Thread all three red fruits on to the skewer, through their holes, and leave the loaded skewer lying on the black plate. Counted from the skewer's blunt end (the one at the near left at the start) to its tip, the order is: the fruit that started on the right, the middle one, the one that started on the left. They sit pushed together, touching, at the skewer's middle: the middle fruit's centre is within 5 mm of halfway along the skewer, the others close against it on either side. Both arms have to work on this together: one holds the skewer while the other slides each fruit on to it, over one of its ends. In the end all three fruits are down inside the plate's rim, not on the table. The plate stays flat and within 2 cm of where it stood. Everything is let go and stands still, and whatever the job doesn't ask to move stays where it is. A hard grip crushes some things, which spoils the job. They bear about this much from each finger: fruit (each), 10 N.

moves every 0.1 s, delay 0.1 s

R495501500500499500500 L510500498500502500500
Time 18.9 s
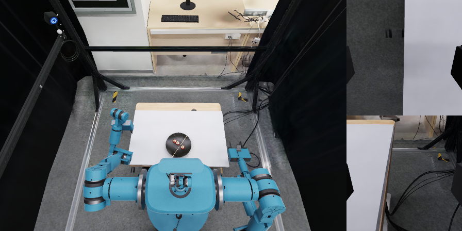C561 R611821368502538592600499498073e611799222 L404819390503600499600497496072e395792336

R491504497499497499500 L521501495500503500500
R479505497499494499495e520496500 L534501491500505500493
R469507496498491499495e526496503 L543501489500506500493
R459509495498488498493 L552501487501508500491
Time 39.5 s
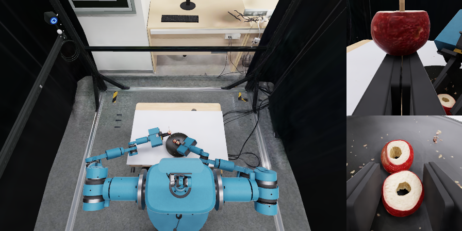C561 R501840376439560551564500577030e616804307 L490818386597501525525500403001e360789324

hold
hold
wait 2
R500500500500500500493
R500500500500500500493
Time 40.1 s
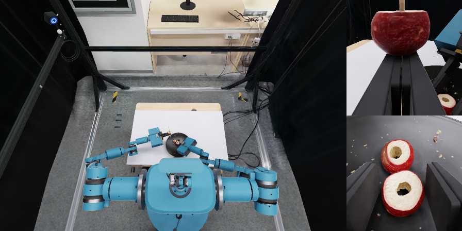C561 R501840376439560551564500577032e616804307 L490818386597501525525500403001e360789324

hold
hold
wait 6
R500491499
R501483499
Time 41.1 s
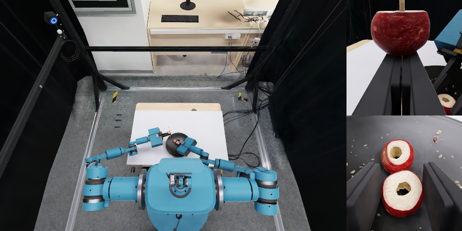C561 R501840375439561551564500577029e616804307 L490818386597501525525500403001e360789324

R500463499
R498446499
R493434502
R488428503
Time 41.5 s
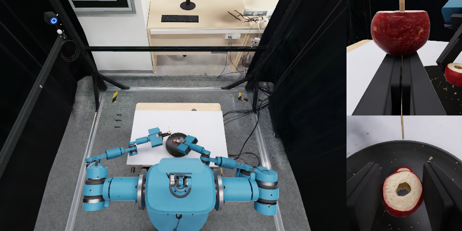C561 R501824374440562550564501576029e614801314 L490818386597501525525500403001e360789324

R486425503
R486425503
R486425503e455475535
R485425503e452470534
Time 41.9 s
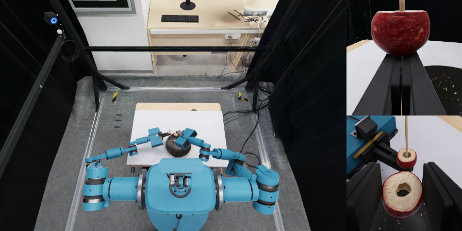C561 R497794376440562551564500576029e601792330 L490818386597501525525500403001e360789324

R486435501
R489444502
R497472505
R503495508
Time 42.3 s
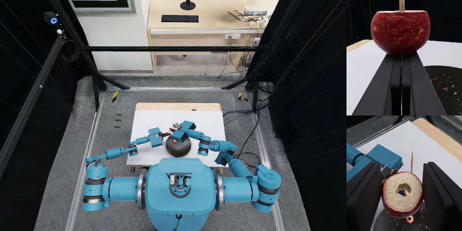C561 R492769377439561551564500577029e587780342 L490818386597501525525500403001e360789324

R507506508
R506504506
R503502503e507497503
Re504497504
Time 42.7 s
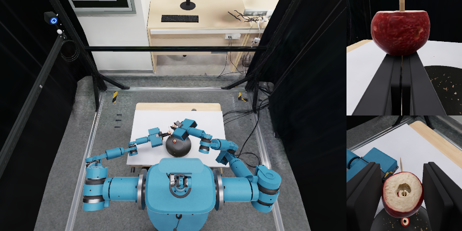C561 R494770379439561551564500577029e589780343 L490818386597501525525500403001e360789324

hold
hold
hold
R487500506
R475501511
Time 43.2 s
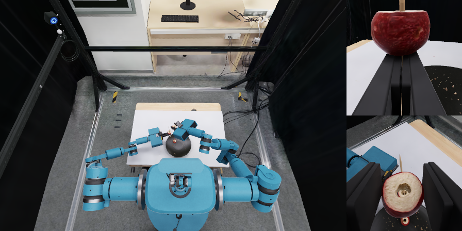C561 R493771380439561551564500577029e589779343 L490818386597501525525500403001e360789324

R472501510
R475500509
R490503509
R503506510
